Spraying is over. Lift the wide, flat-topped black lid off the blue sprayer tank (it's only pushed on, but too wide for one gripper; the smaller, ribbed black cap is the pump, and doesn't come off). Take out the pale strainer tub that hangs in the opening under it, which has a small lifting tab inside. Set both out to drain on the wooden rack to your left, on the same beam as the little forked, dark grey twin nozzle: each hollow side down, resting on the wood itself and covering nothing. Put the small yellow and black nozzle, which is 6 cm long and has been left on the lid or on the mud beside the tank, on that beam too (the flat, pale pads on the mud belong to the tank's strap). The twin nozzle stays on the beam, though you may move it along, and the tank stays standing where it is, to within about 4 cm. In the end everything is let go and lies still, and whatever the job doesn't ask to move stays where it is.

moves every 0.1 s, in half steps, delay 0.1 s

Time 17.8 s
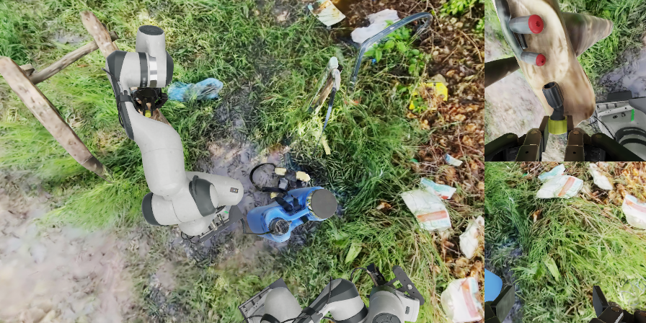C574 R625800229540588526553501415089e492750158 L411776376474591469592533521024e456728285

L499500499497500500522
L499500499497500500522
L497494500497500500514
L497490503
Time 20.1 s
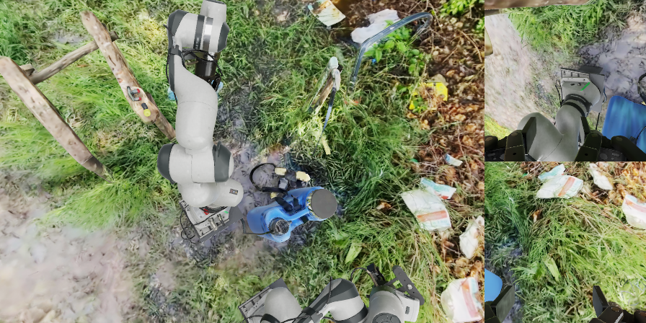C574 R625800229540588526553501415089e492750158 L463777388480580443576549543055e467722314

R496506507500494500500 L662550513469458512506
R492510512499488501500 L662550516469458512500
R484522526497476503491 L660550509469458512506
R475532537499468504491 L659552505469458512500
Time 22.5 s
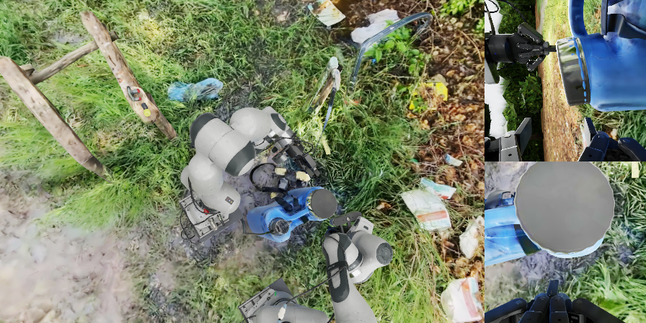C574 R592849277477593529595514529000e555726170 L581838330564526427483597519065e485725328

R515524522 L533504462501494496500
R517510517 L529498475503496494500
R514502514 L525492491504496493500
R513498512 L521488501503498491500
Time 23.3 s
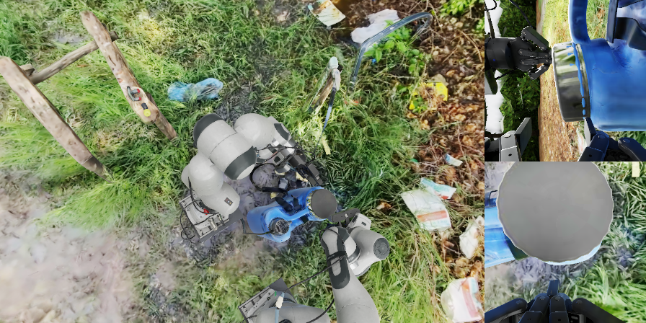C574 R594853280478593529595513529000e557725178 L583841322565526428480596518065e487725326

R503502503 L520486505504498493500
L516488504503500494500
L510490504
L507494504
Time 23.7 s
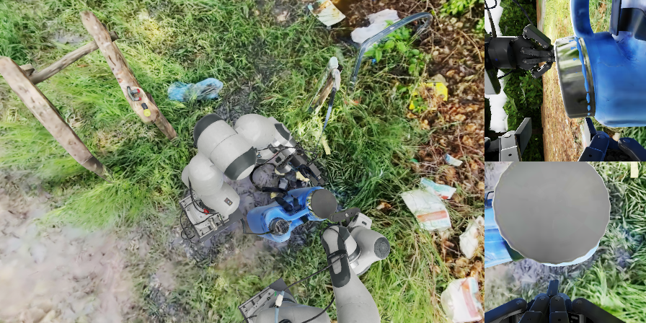C574 R594853281478593529595513529000e557724179 L585840323566525429483597519065e487725326

L502498504
hold
hold
hold
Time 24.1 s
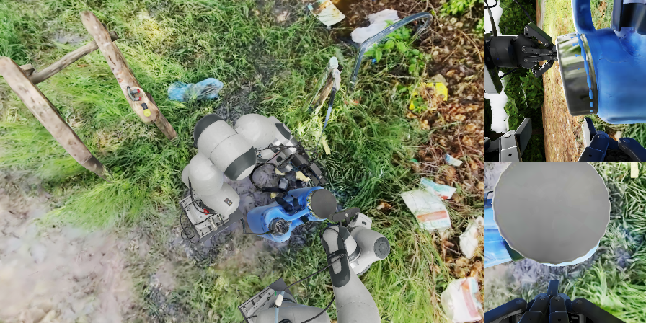C574 R594854281478593529595513529000e557724179 L586839323566525429484597519065e487725326

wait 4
R497498503 L500500494
R496496507 L501500490
R493494513 L502500483
R491492521 L504500476
R488492530 L505500472
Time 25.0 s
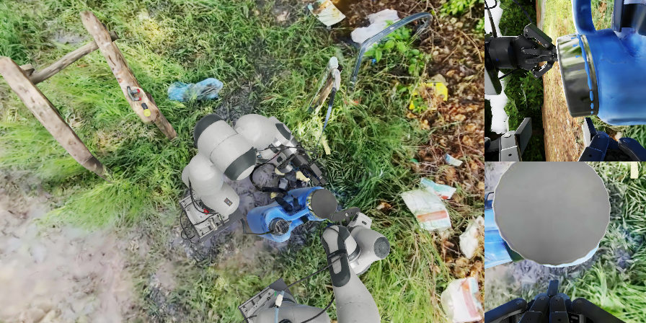C574 R594853281478593530595513529000e558724179 L586839322566525429484597519065e487725326

R487492534 L504502470
R488496536 L504502473
R490498537 L502502477
R491502536 L501502482
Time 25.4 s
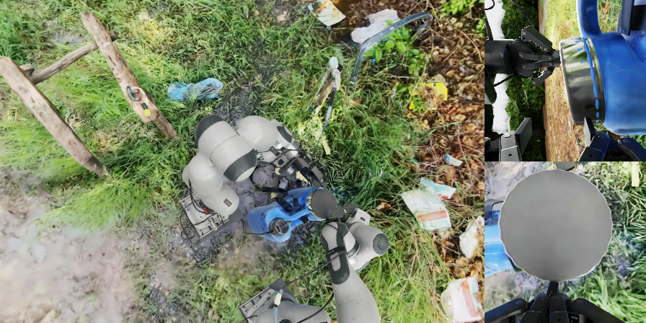C574 R592852286477592531594513531000e558724181 L587839319566524428484597518065e487725325

R490500540 L500502483
R488498541 L498502479
R486496544 L501502476
R487494543 L501502476
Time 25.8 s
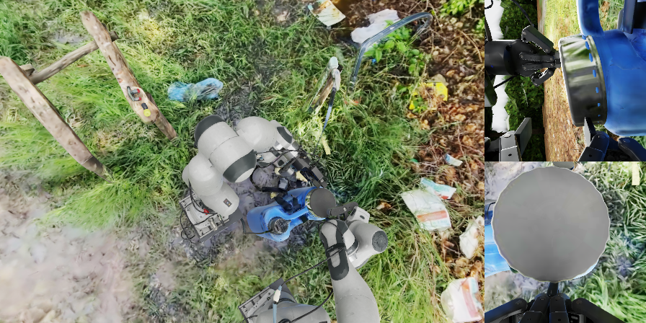C574 R592852287477593530594513530000e558724183 L587839319566524429484597519065e487725325

R485492541 L501502476
R485490541 L502502474
R487490540 L502502474
R487490540 L502502474
R487490540 L502502474
R487490540 L502502474
R487490540 L502502474
R487488540 L502502472
R487488540 L504502470
R488486538 L505500466
R490484537 L506500462
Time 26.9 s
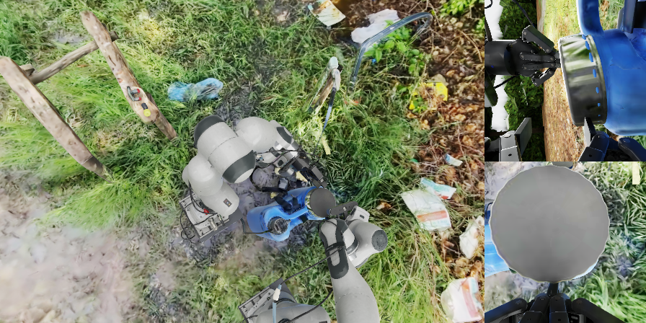C574 R592853287477593529595514530000e558724184 L587839319567525430484597519065e487725324

R488480536 L509498456
R490476534 L510498452
R491472536 L510494449
R491468536 L510492449
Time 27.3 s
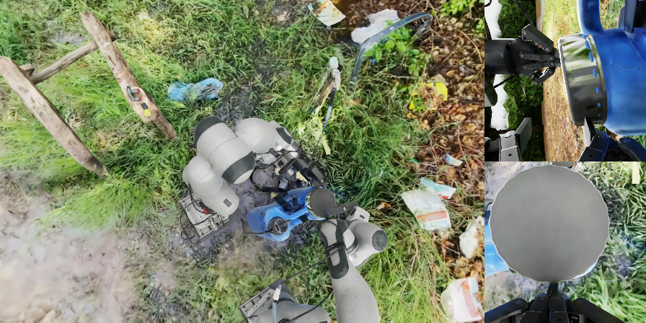C574 R592853287478593529595514529000e558724184 L588839319568525431483597519065e486725323

R490462537 L509486450
R490458537 L510482452
R491450538 L510476452497506500500
R494442538 L512472453497506500500
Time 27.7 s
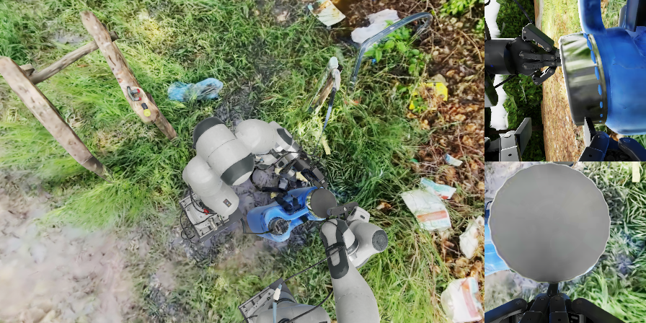C574 R593853286478593528595514529000e558724184 L588839318568526431484597520065e486724322

R498434540 L512466453496506502500
R500426541 L513462454494504503500
R502422541 L512460456494504503500
R502418541507502498500 L512460456494504503500
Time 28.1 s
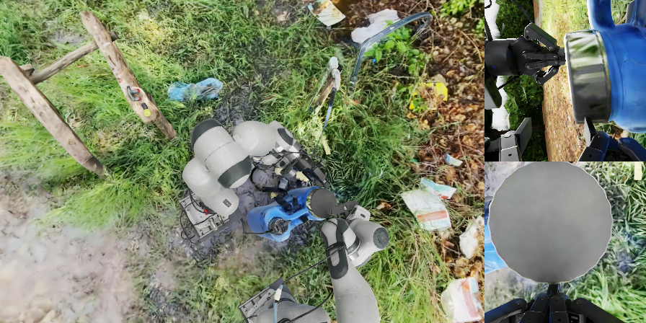C574 R593851286477594526594514530000e557724184 L590835318568526431485597521065e484724320

R502420541507502498500 L509464456493506504500
R501424540507502498500 L507472455493506504500
R498432537507502498500 L503480453493506504500
R494442533506504500500 L502490452493508504500
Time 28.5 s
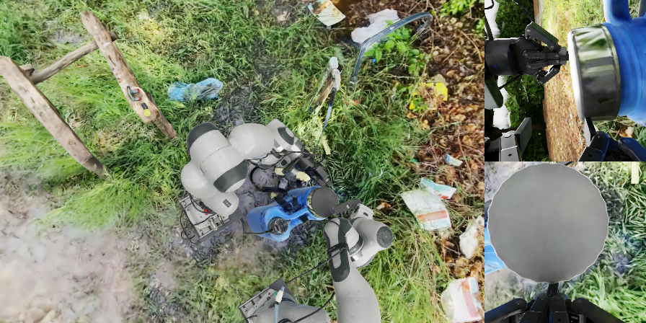C574 R594847287477594527594514531000e557724182 L591831318569526432485597522065e481723317

R492448531506504500500 L499496449492508506500
R491452530 L499500449492508506500
R489454529 L497502448492508506500
R489456529 L497502448492508506500
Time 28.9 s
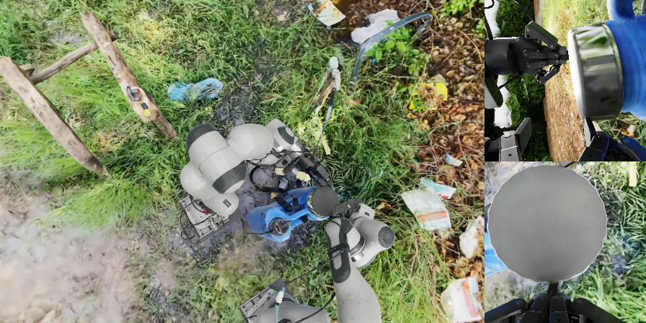C574 R595846287477593527594514530000e557724181 L592830319570525433486597522065e481723316

R489456529 L496502446493510507500
R488456527 L494502448493510507500
R488456527 L494502448493510507500
R488456527 L494502448493510507500
R488454527 L496502446493510507500
R489452526 L496500446493510507500
R489448526 L496498444493510507500
R489444523 L496496444493510507500
R491440521 L496494441493510507500
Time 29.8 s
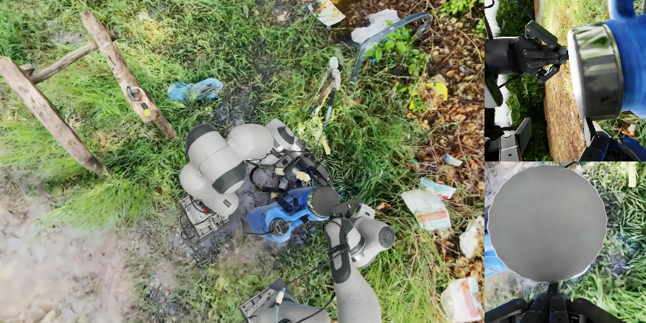C574 R595845287477593528594514530000e557724181 L592829319570525433486597521065e480723316

R492438520 L496492441493510507500
R492440520 L497492439493510507500
R492444520 L496494438493510507500
R491450521 L494496439493510507500
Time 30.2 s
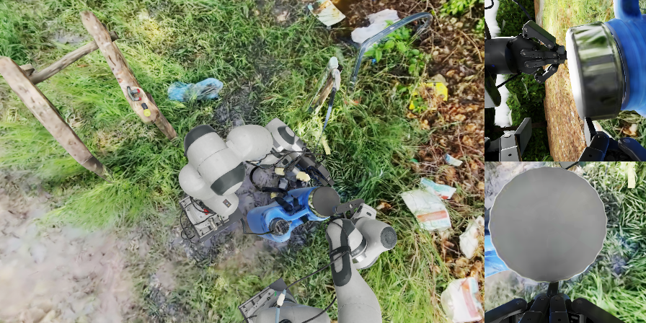C574 R595843287477593528594514531000e556724179 L592827319570525433486597522065e479723315

R489454523 L494498439493510507500
R489456523 L493500441493510507500
R489458523 L493502441493510507500
R489460523 L493504441493510507500
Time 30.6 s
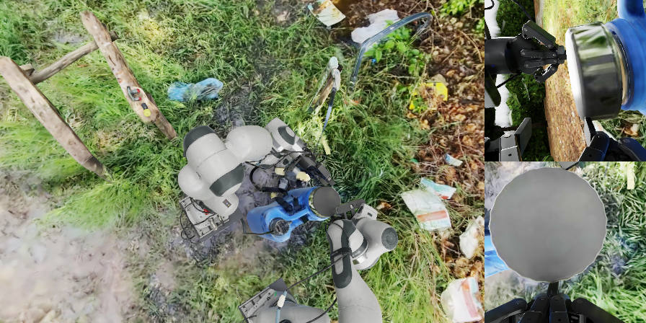C574 R595842287477593528594514531000e556724178 L592827318570525433486597522065e479723315

R489460523 L493504441492510509500
R488460524 L493504441492510509500
R488460524 L493504441493510507500
R489460523 L493504441493510507500
R489460523 L493504441493510507500
R484460520 L489504439493510507500
R479460519 L484504435493510507500
R469460512 L473504430493510507500
R461460507 L464504425493510507500
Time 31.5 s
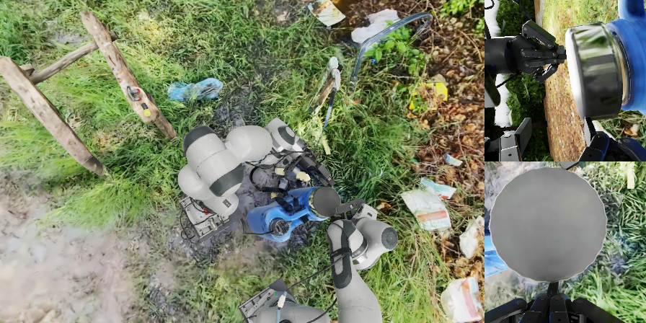C574 R595842286477593528594514530000e556724177 L592826318570525433486597521065e478723314

R452460501 L456502419493510507500
R446460499 L450500416492510506500
R445460497504502498500 L447500414492510506500
R445460497507504498500 L447498414492510506500
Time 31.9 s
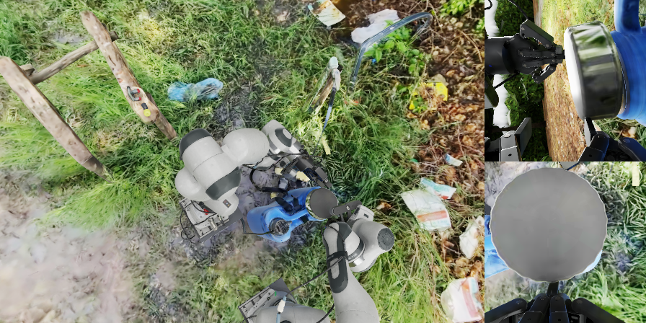C574 R591842284477594526594514531000e555725174 L588827316570526433485596522065e476722311

R450464500507504498500 L451500415490510504500
R455468504507504498500 L456502419490510504500
R463476509507504498500 L464508425490512504500
R472482515506504497500 L471512431490512504500
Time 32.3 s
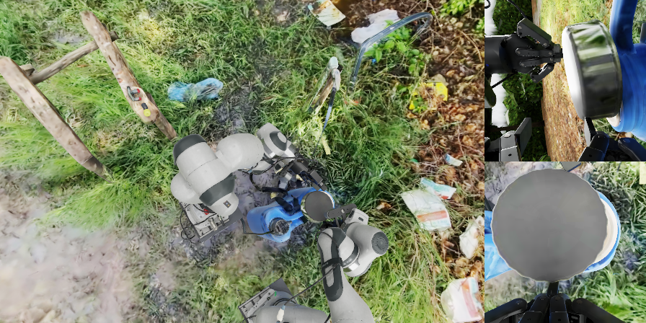C574 R586842281476594526594515531000e553726169 L584828313570527434484596522065e472722307

R481486520507504496500 L479516435489512503500
R485490524507504496500 L483516440490512502500
R488490527507504496500 L487516441490512502500
R488490527507504496500 L486518442492512500500
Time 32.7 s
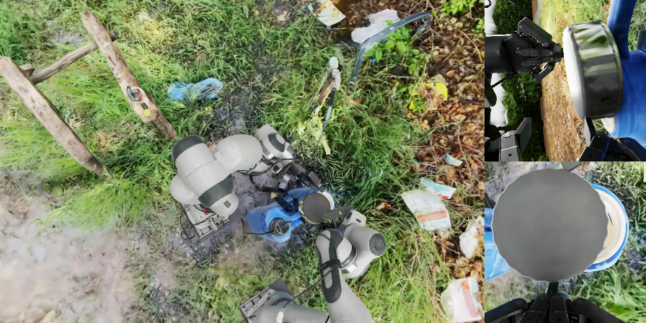C574 R584843280476593526594516531000e553726168 L582829312570527434483596522065e471722307

R491490524507504496500 L486516448492512500500
R492490523507502496500 L489516454492512500500
R495492520507502496500 L491514463492512503500
R498496517506502497500 L492514473492512503500
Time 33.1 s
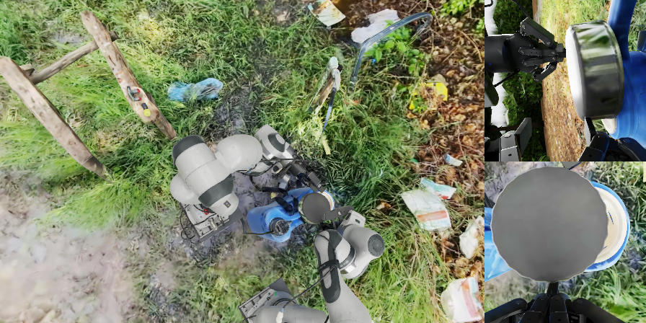C574 R584844280476593527594515530000e553726168 L582829312570527434484596522065e471722307

R502500513506502497500 L493512485492512503500
R503504508506502497500 L494510494493512502500
R504506501 L494510506493512502500
R505506491 L493506516493510502500
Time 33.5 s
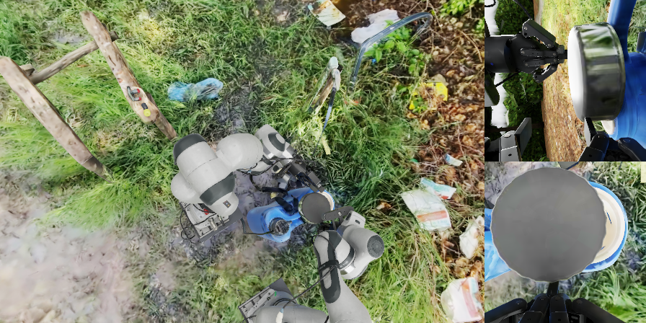C574 R585845280477593528594514530000e553726168 L582829312569526433484596521065e472722308

R507504481 L489506523494510500500
R506502473 L485506530494508500500
R509496467 L474512525493510499500
R512488464 L465520519491512497500
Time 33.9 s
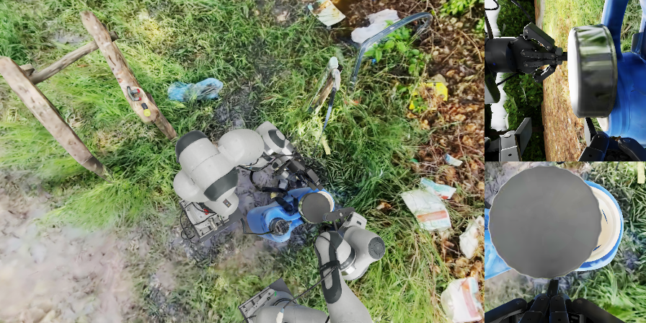C574 R586845280478593529595514529000e553727167 L580830315567526431484597520065e474722311

R513480463 L452530507490516496506
R512474462 L445536500489518495506
R510470463 L439540494487518493506
R510468466 L439540492487518493500
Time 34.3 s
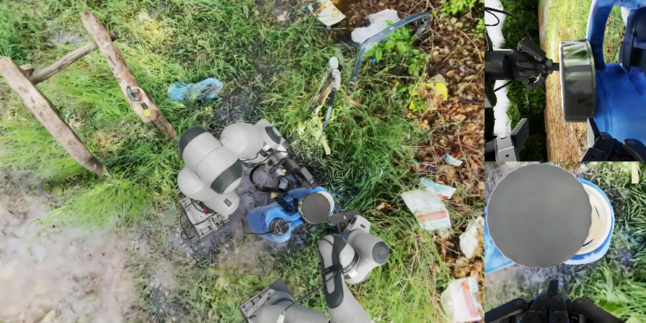C574 R589843278479593531595513528000e552727164 L574834316564523427486597519071e477723316

R511472469 L446534493489516495500
R511474471 L455526493489514495500
R506482476 L470514496490510496500
R504488476496496499500 L482504499491508497500
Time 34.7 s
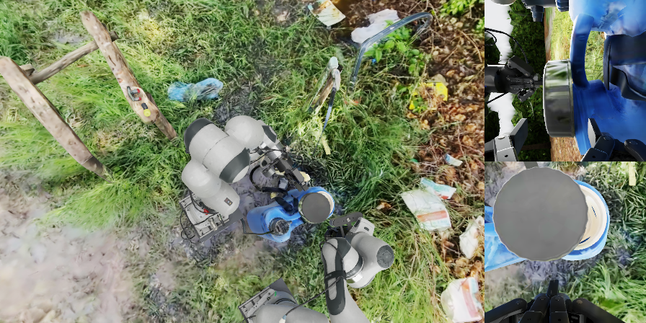C574 R590839276478592532595513528000e550729161 L567839314560520422489598516073e481724323

R501494479496496499500 L490498502494506497500
R501496479494496500500 L493494502494506497500
R501496479494496500500 L493494502496504499500
R501496479494496500500 L492496503496504499500
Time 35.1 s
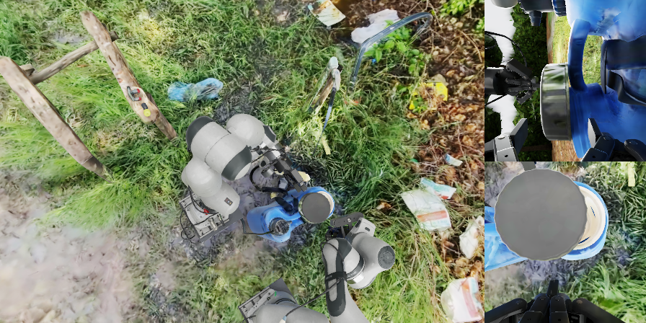C574 R590839275478592531595513529000e550729160 L566840314559518421489598515073e483724325

R502496483 L494498503
R501496490 L497498503
R500498494
hold
